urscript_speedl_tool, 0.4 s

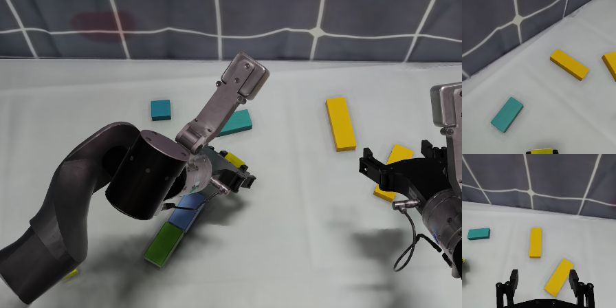R 214 693 345, -13 60 79, 99 2 15, 71. L -1 792 378, 35 82 45, 78 0 -62, 29. Camera 852, 0 90 45, 100 0 0

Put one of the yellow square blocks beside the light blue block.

speedl(in_tool([0.000, 0.000, 0.000, 0.00, 0.00, 0.00]), a=5) # right
rq_move(0) # right
speedl(in_tool([-0.069, -0.062, -0.003, 0.20, 0.00, -0.25]), a=5) # left
rq_move(194) # left
